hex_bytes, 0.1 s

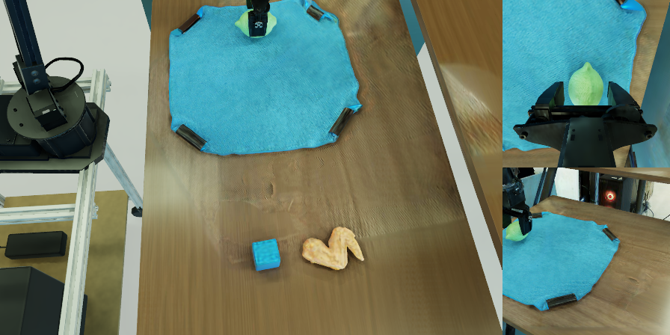R 4 491 515, 1 100 1, -7 -1 100, 55. Camera 530, -1 89 45, 100 1 0

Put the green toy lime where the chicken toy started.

7FD802808804808800007
